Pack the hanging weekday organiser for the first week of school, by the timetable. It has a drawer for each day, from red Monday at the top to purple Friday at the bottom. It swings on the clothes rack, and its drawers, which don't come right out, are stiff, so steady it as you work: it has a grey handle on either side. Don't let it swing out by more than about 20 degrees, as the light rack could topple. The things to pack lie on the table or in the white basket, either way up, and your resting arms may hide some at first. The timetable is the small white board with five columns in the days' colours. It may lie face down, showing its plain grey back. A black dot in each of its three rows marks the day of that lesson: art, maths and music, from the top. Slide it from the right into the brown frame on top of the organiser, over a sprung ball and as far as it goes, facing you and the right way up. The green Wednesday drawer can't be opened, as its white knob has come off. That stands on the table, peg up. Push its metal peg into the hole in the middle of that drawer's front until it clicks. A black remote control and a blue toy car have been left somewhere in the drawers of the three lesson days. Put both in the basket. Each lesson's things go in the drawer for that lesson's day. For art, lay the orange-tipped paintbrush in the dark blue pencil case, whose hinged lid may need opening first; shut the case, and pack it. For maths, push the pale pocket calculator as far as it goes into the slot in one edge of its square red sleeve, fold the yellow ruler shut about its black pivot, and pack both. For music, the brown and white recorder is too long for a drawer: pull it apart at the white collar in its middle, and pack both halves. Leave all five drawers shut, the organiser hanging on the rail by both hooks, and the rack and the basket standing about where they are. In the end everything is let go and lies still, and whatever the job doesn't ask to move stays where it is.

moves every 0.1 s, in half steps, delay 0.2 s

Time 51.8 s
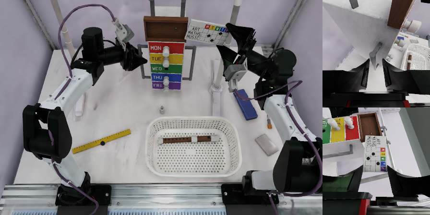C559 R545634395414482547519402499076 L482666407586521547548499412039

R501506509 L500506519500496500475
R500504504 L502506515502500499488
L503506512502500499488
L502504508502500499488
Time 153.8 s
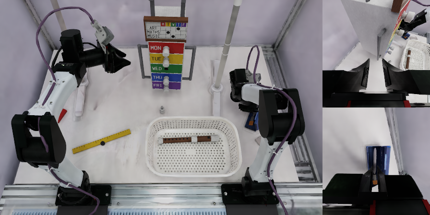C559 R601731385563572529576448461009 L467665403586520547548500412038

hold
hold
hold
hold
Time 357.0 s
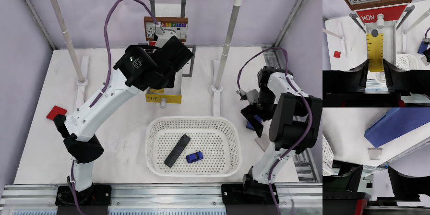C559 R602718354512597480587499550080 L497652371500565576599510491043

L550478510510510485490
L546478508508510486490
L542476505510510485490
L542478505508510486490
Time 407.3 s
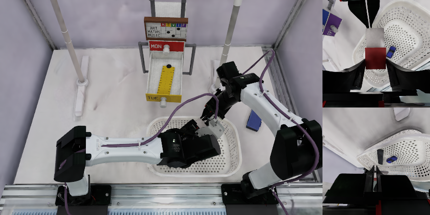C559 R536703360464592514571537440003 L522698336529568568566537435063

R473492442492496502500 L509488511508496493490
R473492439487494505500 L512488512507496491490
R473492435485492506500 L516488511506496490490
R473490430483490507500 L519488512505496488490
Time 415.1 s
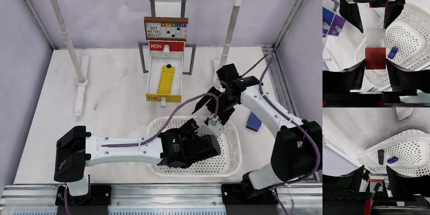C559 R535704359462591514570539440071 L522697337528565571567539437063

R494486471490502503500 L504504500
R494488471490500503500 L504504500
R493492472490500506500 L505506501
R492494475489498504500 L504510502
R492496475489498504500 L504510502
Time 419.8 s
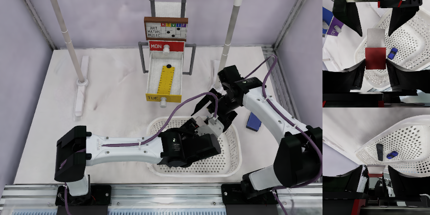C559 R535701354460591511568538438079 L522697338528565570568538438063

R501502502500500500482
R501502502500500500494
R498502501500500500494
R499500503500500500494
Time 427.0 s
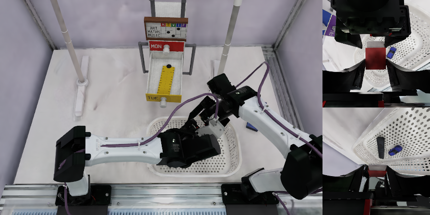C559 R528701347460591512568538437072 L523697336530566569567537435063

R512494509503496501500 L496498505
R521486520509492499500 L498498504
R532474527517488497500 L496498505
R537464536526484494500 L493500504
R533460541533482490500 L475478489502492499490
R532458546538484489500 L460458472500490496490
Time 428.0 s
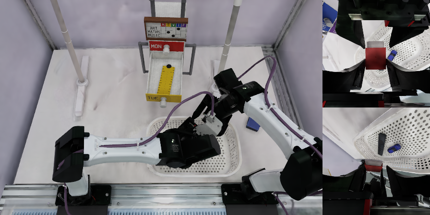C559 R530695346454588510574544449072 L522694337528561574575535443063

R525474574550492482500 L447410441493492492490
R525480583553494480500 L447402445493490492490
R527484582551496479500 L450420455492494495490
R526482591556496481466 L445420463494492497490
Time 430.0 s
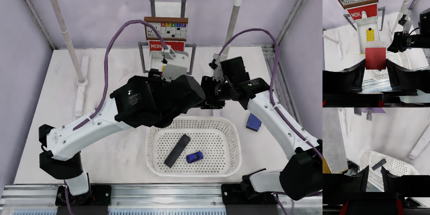C559 R530687366444572541583552521038 L505644352513551585598505481063

R528472607560496483500 L487520538483504503490
R529476604560496483500 L494518536484504500490
R529474604560498483500 L500520535484504500490
R530474603560498483500 L507522531486506499490
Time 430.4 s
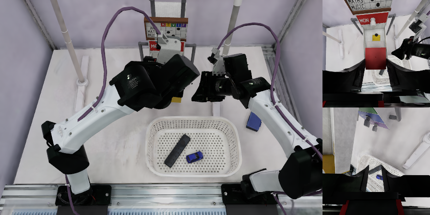C559 R530684372440565547580547537038 L500645363506553585599504490063

R532476602558498484500 L506520526487508498490
R531478600558498484500 L504516519486508496490
R533478599556500485500 L505516516487508498490
R530474598556500485500 L510524508486510499490
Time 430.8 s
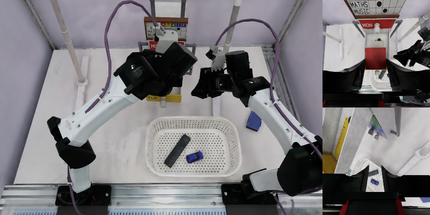C559 R529682378436558550576540552038 L499647372502554584600502496063

R530472598557500487500 L513526502486512499490
R532472597557500487500 L512524493487514498490
R531470596557502487500 L511526487488514500490
R533470595557502487500 L508530482488514503490
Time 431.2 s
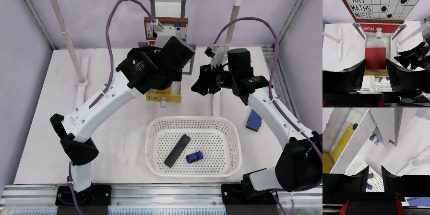C559 R529681383431551552571531564038 L499649378500554584600500500063

R532470593555504486500 L506522478488516503490
R533474583548508488500 L504508475488516500490
R533476580547510489500 L501502474490516499490
R534474577545512490500 L499498470490514499490
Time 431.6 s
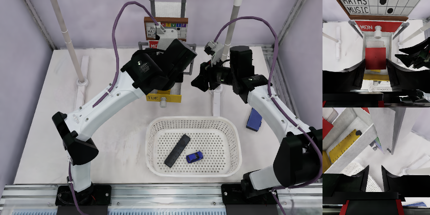C559 R529679388427543553565521573038 L500654379499555583600501500063

R537474578543512491500 L498500469489514502490
R537480575538516489500 L495494468490514499490
R536480574538516489500 L496494470490514499490
R536478574538514489500 L496494470490514499490
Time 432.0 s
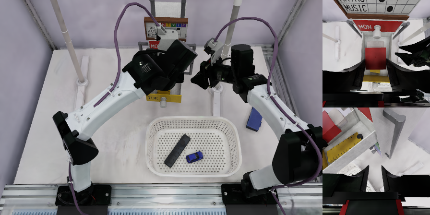C559 R528678391424538553561513578038 L501655380499555583600501500063

R536476576541514490500 L495492468490514499490
R536478574536516490500 L495492468490514499490
R536476569534518491500 L494494466489514502490
R538476564530520492500 L493494469491514501490
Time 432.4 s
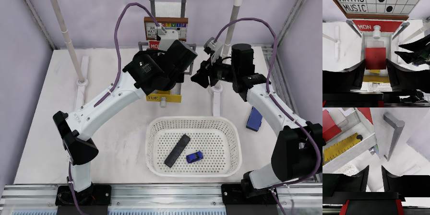C559 R528678393422536552558508581038 L501656380500555583600501500063

R538474561528522493500 L494496474492512502490
R538478561525524492500 L496502481492508502490
R538478561525524492500 L501506490495504503490
R537478559524524493500 L505510497
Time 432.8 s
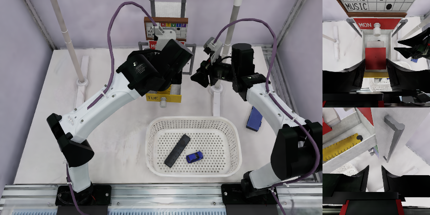C559 R528677394421534551556506582038 L500654377504557582600499496063

R530480552521522492500 L507506500
R522482541518518494500 L506504506
R515484529514514496500 L507502508
R509486520508510498500 L507502508
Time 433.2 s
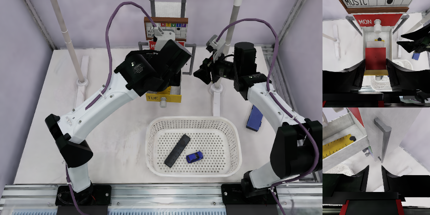C559 R531677398425532557560500580038 L499654375504559580600501494063

R506492510503506498500 L507502508
R502498503 L506502506
L503500505
L500496504
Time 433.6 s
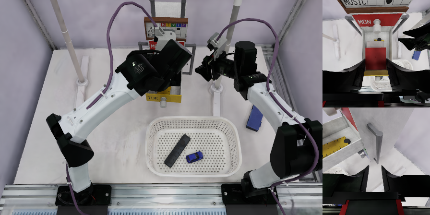C559 R533675401428530562564495577038 L500655376504560580600501494063

R496496498 L499494503
R498498497 L499494503
R498500497 L501494502
R500504496 L499496503
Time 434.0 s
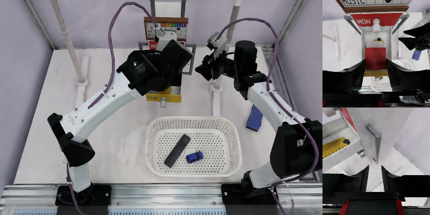C559 R533675402428530563565494576038 L500655376504560580600501494063

R500506496 L499496503
R500504496
R498504497
hold
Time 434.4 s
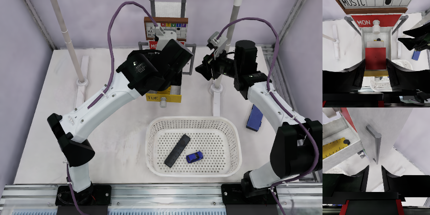C559 R533674402428530563565494576038 L500655376504559580600501494063

hold
hold
hold
L504512502504502500490
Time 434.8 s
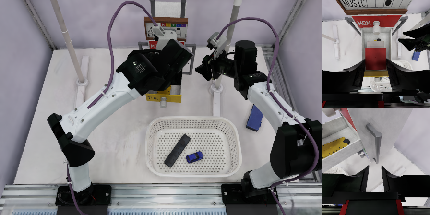C559 R533675402428531563565495576038 L500654376504559581600501494063

L508522505509502499490
L505536509507502500490
L500530504506502499490
L500510504508502493490
L496492500508502490490
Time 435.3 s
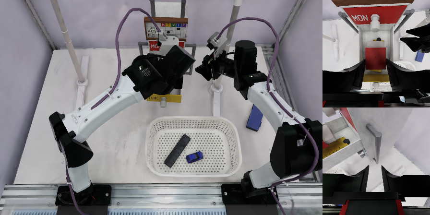C559 R533675402428531563565495576038 L501662378502559581600503495063

L493488500507502491490
L492490498506502494490
L492498495505502497490
L491506493
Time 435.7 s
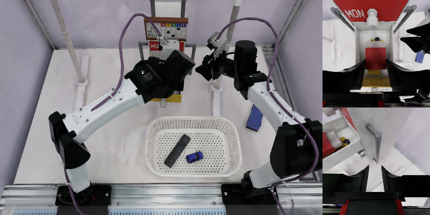C559 R533675402428531563565495576038 L502664379504557582600501494063

L490506494
L491504496
L490496494
L489494493
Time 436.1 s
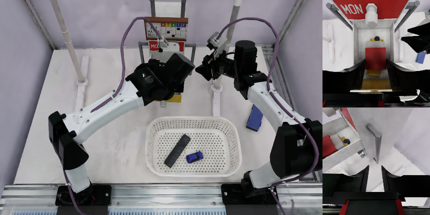C559 R533675402428531563565495576038 L503667379504557582600501495063

L488492491
L488492491
L488492491
L489492490
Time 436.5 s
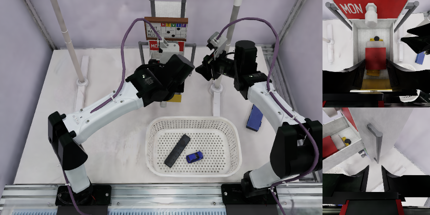C559 R533675402428531563564495576038 L503667380504556583600500495063

L494494494
L498498497
L499504498
L502508499
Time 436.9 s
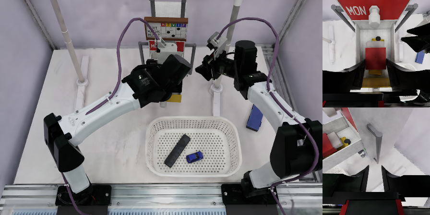C559 R533675402428531562564495576038 L501666379505555584600500494063

L502508499
L502506499
L502504499
L502504499
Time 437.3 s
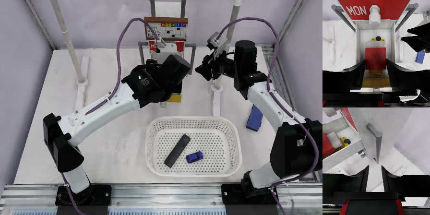C559 R533675402428531562564495576038 L501666378505555583600500494063

L502504499
L502504499
L502504499
L502504499497500499514
L500502500497500499508
L500502500498500501507
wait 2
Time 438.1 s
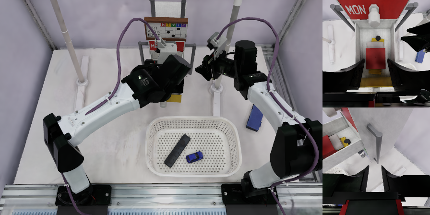C559 R533675402428531562564495576038 L501666378505555583600500493072

hold
hold
R502498511504502500500 L505484501501500497500
R503494521511502498500 L509470499
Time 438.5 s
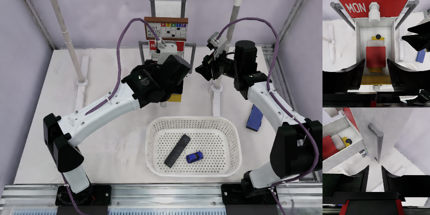C559 R533675402428531562564495576038 L501666378505556583600501493070

R493498527511502498500 L509458499
R482502529509500499500 L509458499502500496500
R482500525506500499500 L503458489
R485494523506502499500 L500456481
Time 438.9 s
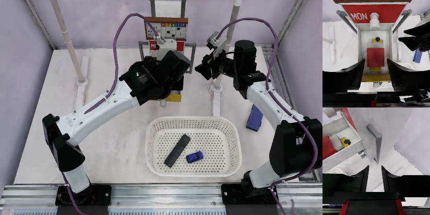C559 R533675403428530563564494576038 L501661378506554584600499493070

R490484518507502500500 L493454469502498503500
R494476517509504499500 L487456459504498507500
R497474518509504499500 L481476444513496511500
R497476515509504499500 L473480435527496510500
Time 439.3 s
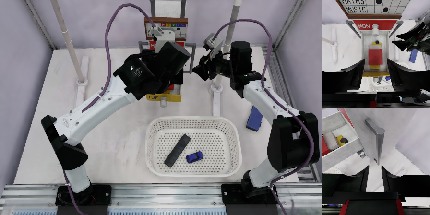C559 R531679405427531561563495577038 L501653377507554584600497493070

R497478515507504500500 L471480436537494504466
R498480513507504500500 L474470441547494498466
R498482513506506499500 L488462456550492491475
R500484512506504499500 L498470462549492489500
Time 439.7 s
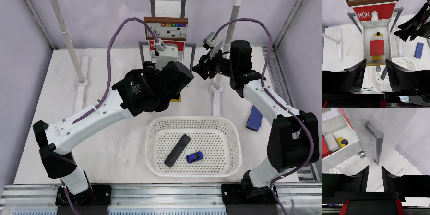C559 R530678405427530562563494577038 L499654365506549587599505490049

R501488509 L505486462545492490500
R503494505 L507498461542492489500
L504502467540492488500
L502504476534490487500
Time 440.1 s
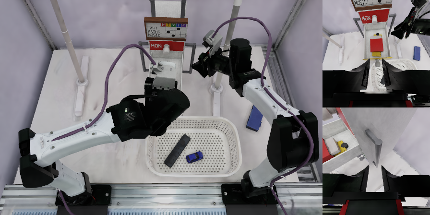C559 R530675406428528563564491576038 L499654357508531595599505490036

L497504488529490485500
L497502495524490486500
L495502496518492487500
L496500498514494489500
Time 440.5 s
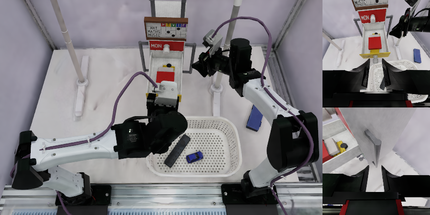C559 R530675407428528564564491576038 L500659354508518598599505491036

L496500500511494491500
L494502501508496493500
L494506501504496495500
L492510502505496497500
